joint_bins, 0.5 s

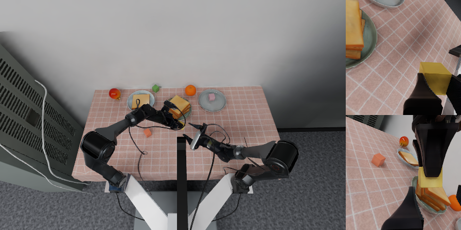R joints 49 79 -14 3 -48 -38, 222 -53 150, 65 72 -22, 69 -46 56, 60. L joints -32 91 -58 -55 42 47, 255 -4 152, 7 -71 -70, -73 -52 44, 30. Camera -194 10 976, 52 2 -85, 0 -100 -2

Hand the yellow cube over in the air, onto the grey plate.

126 151 112 126 121 129 159 128 128 128 128 128 128 69
